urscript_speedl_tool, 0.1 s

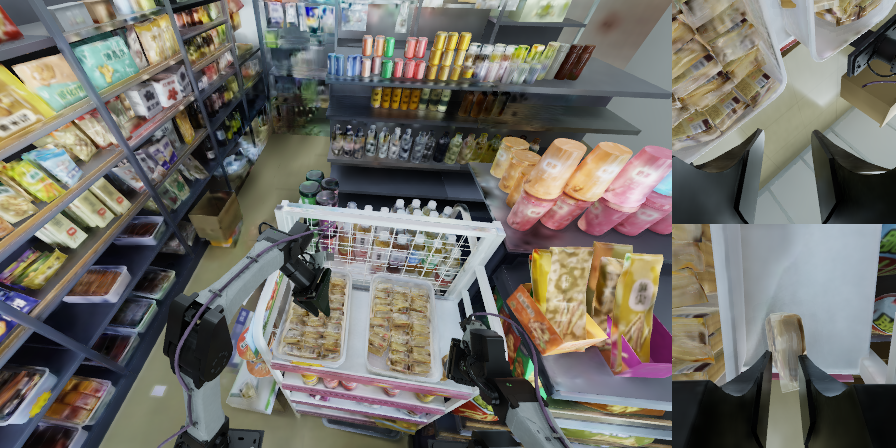R 332 803 227, 0 82 58, 98 12 -16, 20. L -31 671 326, 59 78 -20, 73 -62 -29, 39. Camera 869, 1 72 70, 100 -1 0

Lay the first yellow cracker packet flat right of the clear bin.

speedl(in_tool([0.005, 0.051, 0.009, -0.26, 0.15, -0.19]), a=5) # right
rq_move(162) # right
speedl(in_tool([0.000, 0.000, 0.000, 0.00, 0.00, 0.00]), a=5) # left
rq_move(138) # left
